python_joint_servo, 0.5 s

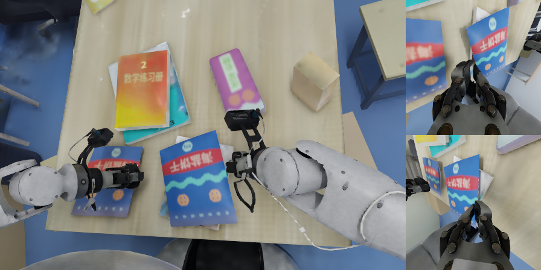R joints -37 -34 9 -114 10 26 32, 312 -66 100, 15 58 -80, 27 -80 -53, 0. L joints 54 -16 -17 -123 -20 22 -18, 266 168 99, 23 -52 -82, 3 -84 54, 0. Camera 190 -177 869, 23 23 -94, 10 -97 -22
right.servo_j([-0.652, -0.590, 0.158, -1.997, 0.183, 0.450, 0.561])
right.gripper.move(0.000)
left.servo_j([0.947, -0.287, -0.288, -2.144, -0.355, 0.380, -0.315])
left.gripper.move(0.000)

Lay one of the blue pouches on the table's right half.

right.servo_j([-0.663, -0.545, 0.154, -2.031, 0.181, 0.439, 0.558])
left.servo_j([1.041, -0.284, -0.280, -2.235, -0.317, 0.437, -0.226])
